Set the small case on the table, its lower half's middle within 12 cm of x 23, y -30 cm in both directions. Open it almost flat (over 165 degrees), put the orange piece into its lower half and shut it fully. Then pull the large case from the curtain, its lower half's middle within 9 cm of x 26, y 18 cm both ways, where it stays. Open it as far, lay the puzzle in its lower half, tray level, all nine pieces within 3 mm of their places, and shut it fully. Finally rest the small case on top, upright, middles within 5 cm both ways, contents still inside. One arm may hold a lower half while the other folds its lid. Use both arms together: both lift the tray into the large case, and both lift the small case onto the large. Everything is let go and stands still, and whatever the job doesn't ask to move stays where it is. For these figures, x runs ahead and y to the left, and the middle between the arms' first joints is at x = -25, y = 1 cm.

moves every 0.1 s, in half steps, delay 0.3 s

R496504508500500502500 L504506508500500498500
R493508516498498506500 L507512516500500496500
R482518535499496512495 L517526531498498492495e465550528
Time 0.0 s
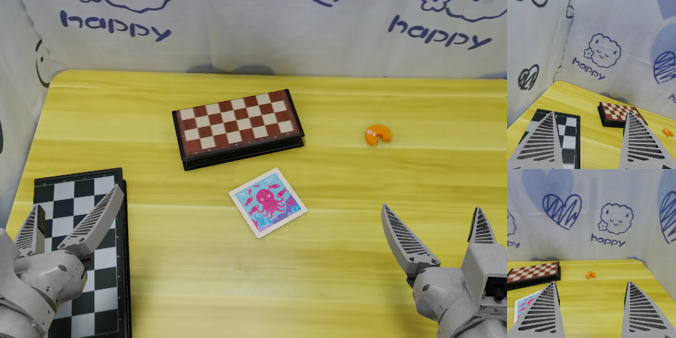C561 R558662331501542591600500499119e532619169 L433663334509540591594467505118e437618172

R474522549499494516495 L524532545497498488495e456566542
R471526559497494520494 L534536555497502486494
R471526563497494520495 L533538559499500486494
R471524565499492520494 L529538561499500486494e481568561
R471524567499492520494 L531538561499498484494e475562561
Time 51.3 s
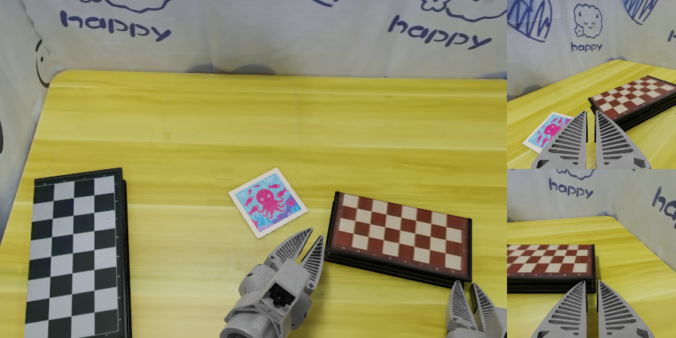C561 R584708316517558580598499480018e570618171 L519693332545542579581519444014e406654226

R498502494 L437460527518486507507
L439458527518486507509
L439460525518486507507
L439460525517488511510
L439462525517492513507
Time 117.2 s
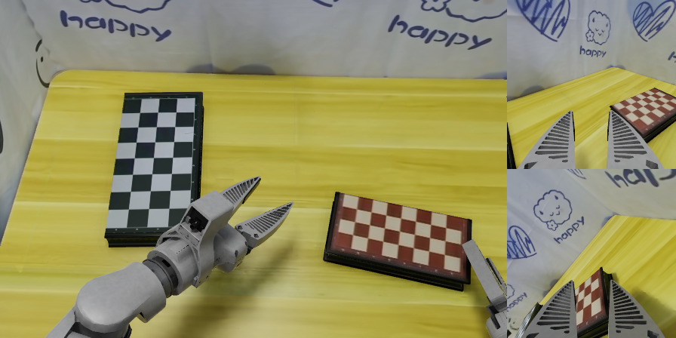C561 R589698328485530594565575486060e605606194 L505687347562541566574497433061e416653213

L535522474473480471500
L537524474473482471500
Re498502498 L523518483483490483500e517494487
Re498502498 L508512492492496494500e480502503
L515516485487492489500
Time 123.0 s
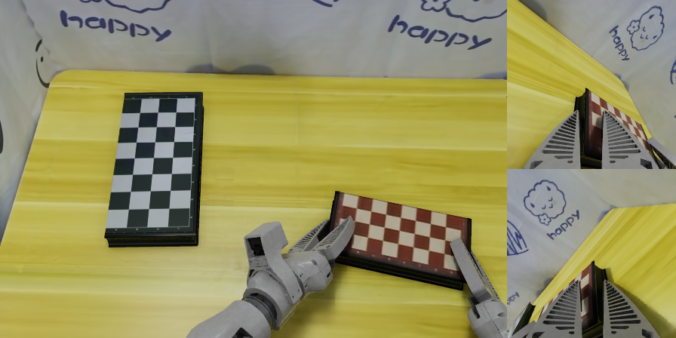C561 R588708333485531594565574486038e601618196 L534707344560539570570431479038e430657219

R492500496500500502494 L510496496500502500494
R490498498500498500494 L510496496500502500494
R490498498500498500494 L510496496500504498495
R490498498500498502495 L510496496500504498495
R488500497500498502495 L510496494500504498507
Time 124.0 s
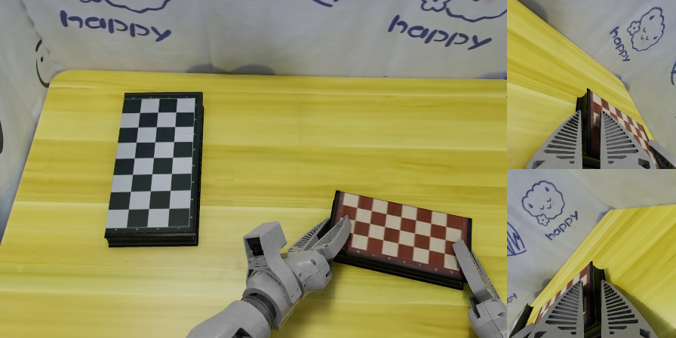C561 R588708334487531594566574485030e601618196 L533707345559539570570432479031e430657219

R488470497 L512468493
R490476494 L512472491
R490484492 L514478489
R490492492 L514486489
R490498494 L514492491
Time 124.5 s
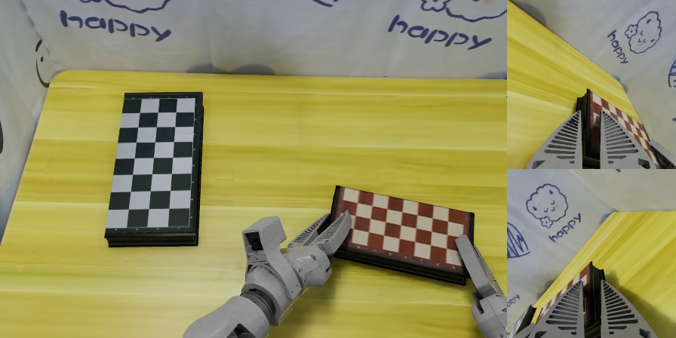C561 R588704334486531594566574486029e603615196 L533703345559539570570432479030e430657219

R490500496 L514494491
R492498496 L514494491
R492498496 L514496491
R490498496 L514494491
R490498498 L514494491
R490498498 L514494491
R484494505 L506490496500500498500
R476490509500496502500 L498486498
R459478524502492502500 L480476507500498498500
R445470534502488502507 L467470513500494498507
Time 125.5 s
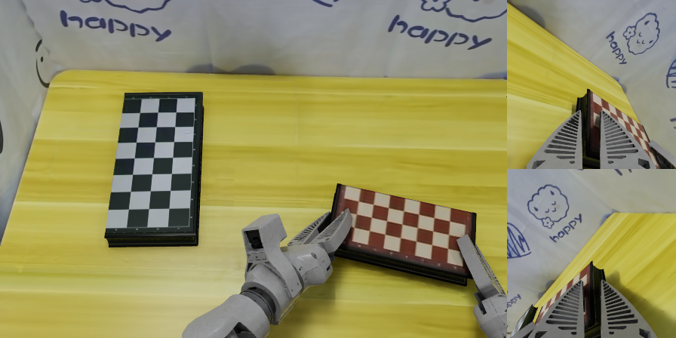C561 R588702333486531594566574485028e604613196 L533702345559539570570432479030e430657218

R436464541502488502500 L459468516500492500500
R434462543502488502500 L457466516500494500500
R432464543502486502500 L453468516500494498500
R430466543502486500500e498514510 L453470516500494498500
R426476539500486500500e490528506 L448480510498492498500
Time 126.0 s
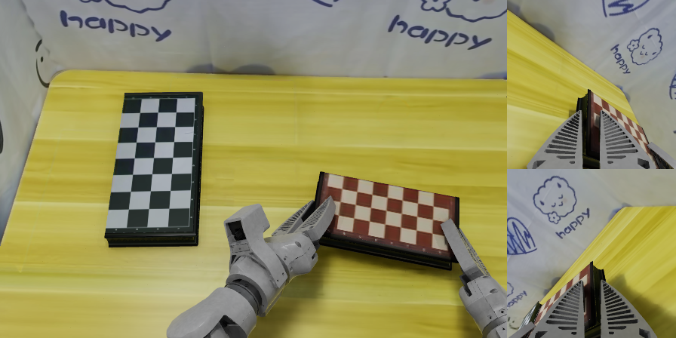C561 R580698340482531593566574488028e606613200 L524696349555539574571432483029e429656215

R423482533500488502500 L448486508498492498507
R419488532502488504500 L446494504500494498500
R417488534502486502500 L444496504500494500500
R420484538504486502500 L444494502500494498500e495488476
R417482536504486502500e481546517 L444492504500494498500e499488476
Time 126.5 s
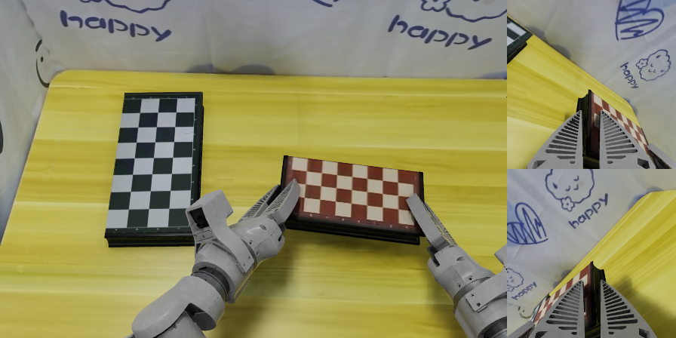C561 R565694349473532591567574494027e606617204 L508691354548539579572432490028e426654212

R419484536502488502507e477548517 L446496502500494498500
R419486534502490504500 L448494504500494498500
R419486534502488504500 L448494504500492498500
R419484536504488502500 L448492506500492498500
R419486534504486502500 L450494506500494496507
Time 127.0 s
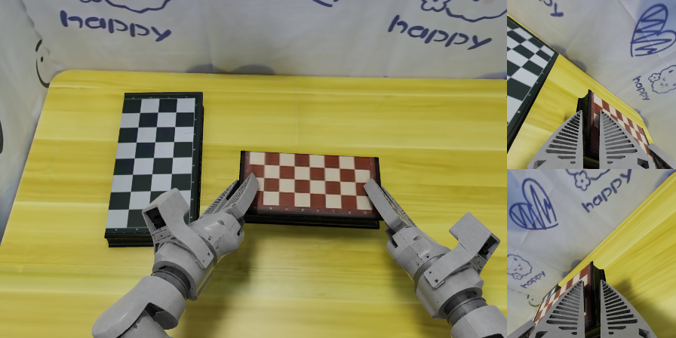C561 R547694357465532588567574500026e603626209 L491691357541539582573432496027e424652207

R419488532502486502500 L450492506502494496500
R419488532502488502500 L452492506502494498500
R417488532502488502500e465546532 L450492506500494498500
R417488532502488502500 L450490508500494496500
R419492528500488502500 L452492508500494496500
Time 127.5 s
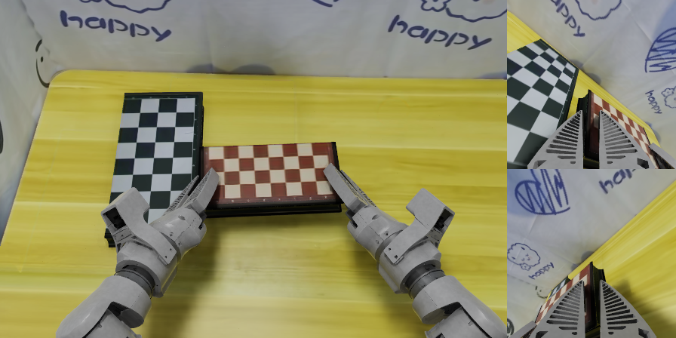C561 R530693365457532585567574506025e598636216 L474692359533540586574432503026e422650204

R419490528500488502500 L454494508502494498500
R419490528502488502500 L454492508502494498500
R417490528502486504500 L452492508500494498500
R417490528500486504500 L452494510500494498500
R417490528500488502500 L454494512502494498500
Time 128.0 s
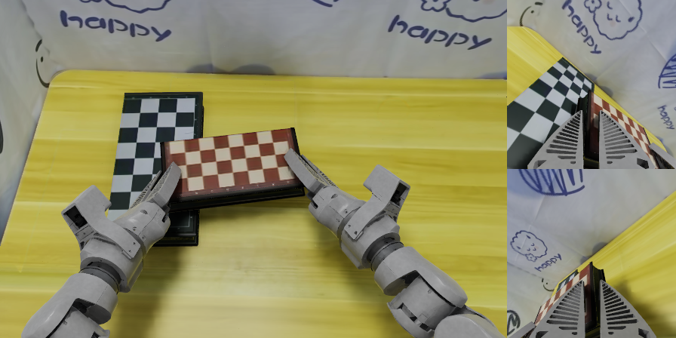C561 R513692373451532581567574512025e591646225 L457691362526539588573432509025e421649202

R417490528502488502500e452532540 L454494512502494496500
R417492526502488502500e450530540 L452496510500494496500
R415496524500488504500 L452498512500494498500
R421498521500488504500 L458502512500494498500e508506508
R429498519500488502500 L466504509502496498500e508506508
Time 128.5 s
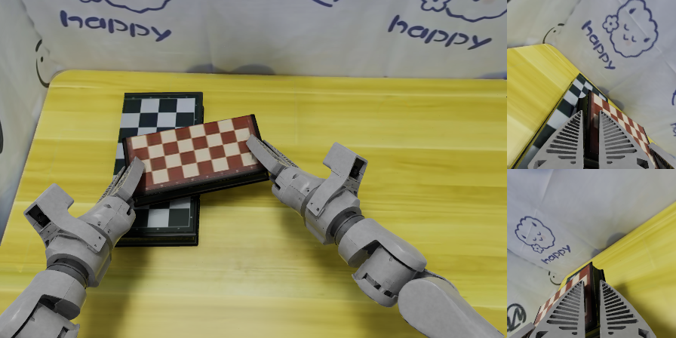C561 R495692380444532576565574518025e582653236 L441691364518539590572432515025e420649202

R444494512500490502500 L480502507
R454502506500492502500 L488508507502500498500
R460510502500494504500 L492512506
R464508498500494504500 L496508506500500498500
R474508495 L504508506
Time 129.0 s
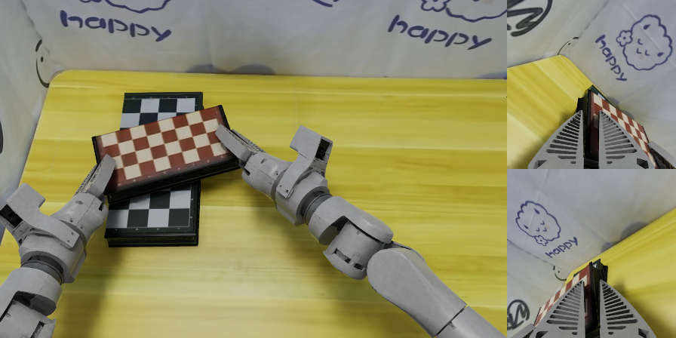C561 R482694386439532572564574522025e574656245 L429692366513539591571432519025e420649203

R480510491 L510510504
R481508489 L512508503
R483506489 L512504503
R486506491 L514502501
R488502491500496502514 L512502499502502500514
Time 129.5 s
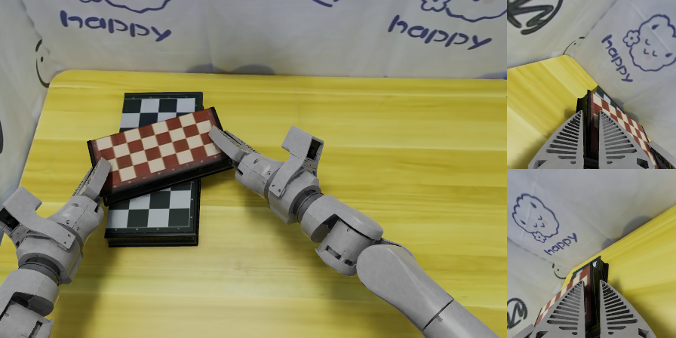C561 R479697388438531572563574523025e571657247 L426696367511540591570432521025e420650204

R490500490500498502510 L510500500500502500509
R494500490498498500518e496502494 L504500496500502500517
R500496494498498500513 L498498496500502500513
R500498494500498500508 L498498496500502500509
R498500494500500502505 L500498498500502500506
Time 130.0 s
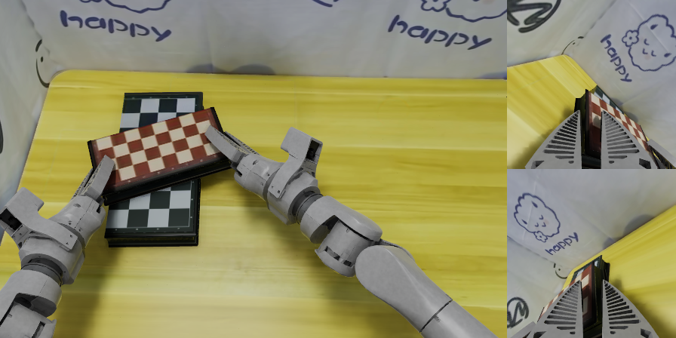C561 R478697388437530571562574524036e570657247 L427696367512539591570431520036e420650204

R500500496500500502505 L500496498500502500505
hold
hold
hold
hold
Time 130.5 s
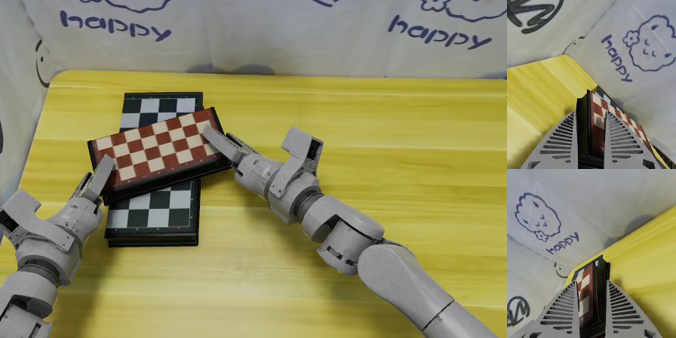C561 R479696387436530571562574524049e570657247 L426696366512539591570431520049e420650204

hold
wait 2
R504496496 L498496494
R510492494 L496490490
R521480485 L493478478
R529474479 L489468468
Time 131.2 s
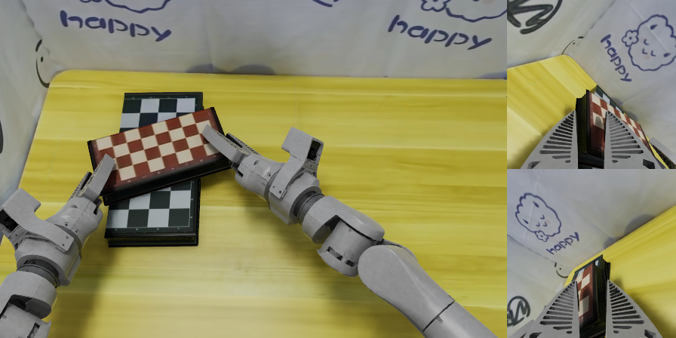C561 R479696387436530571562574524049e571657246 L426695366513539591570431519049e420649203

R533466471498500498512 L486460461498502500512
R533462467498500498512 L486456457498502500512
R528458465498500500515 L488454458498500500515
R526462465498500500510 L490458460498500500510
R519474473498498500507 L493470470500500500507
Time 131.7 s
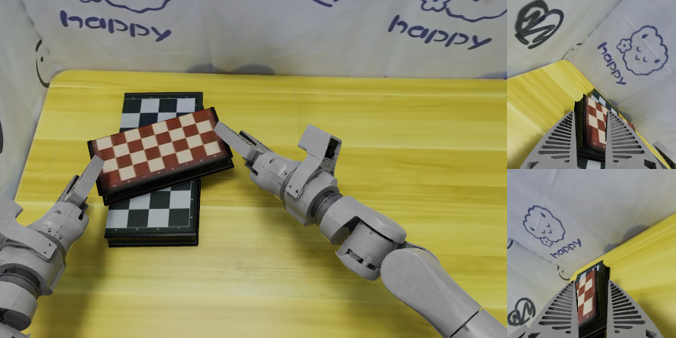C561 R486689384437530572562574524056e577655243 L424687360514538591570431518056e419645197

R511486479 L495482480
R503496488e502498490 L498492490
R498500494e496502494 L498498496
R496504494
R498502496
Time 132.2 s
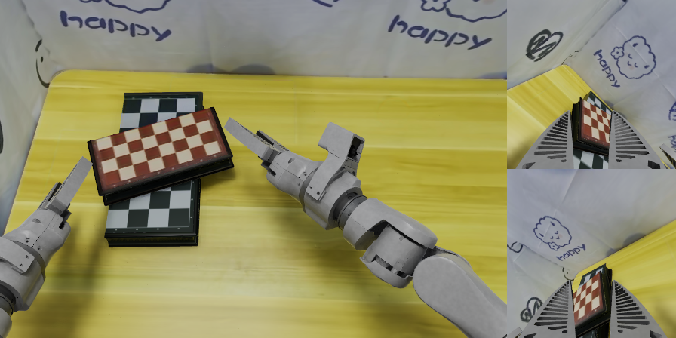C561 R492681379437530572562575524069e585651238 L422679353514538591570431518068e418640190

R498502498
hold
hold
hold
hold
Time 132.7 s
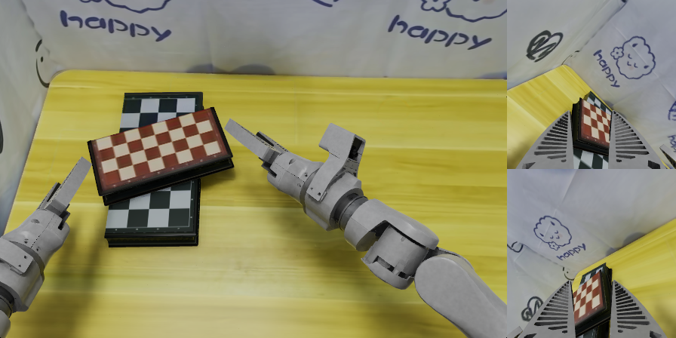C561 R491681378437530571562575523069e584652237 L422679353514538591570431518068e418639190

hold
hold
hold
hold
hold
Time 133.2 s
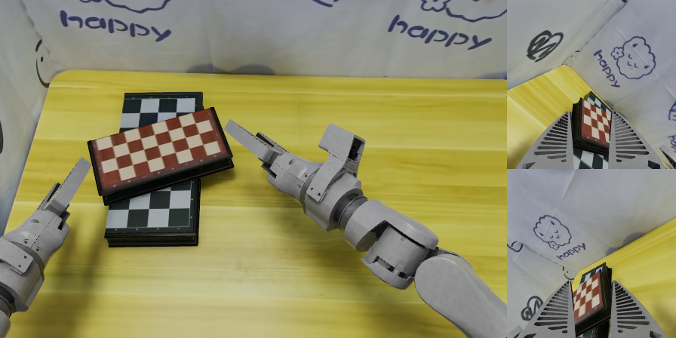C561 R491681378437530571562575523069e584652237 L422679353514538591570431518068e418639190

hold
hold
hold
hold
hold
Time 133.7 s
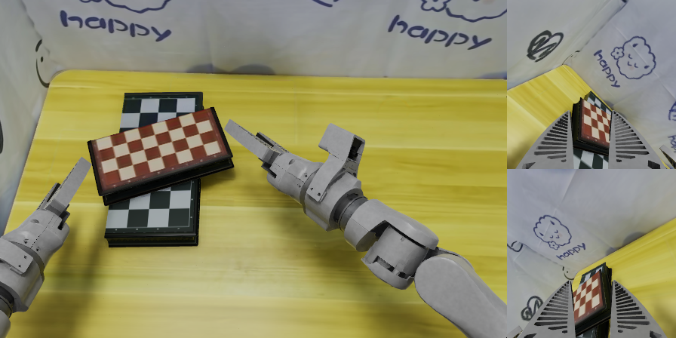C561 R491681378437530571562575523069e584652237 L422679353514538591570431518068e418639190

done
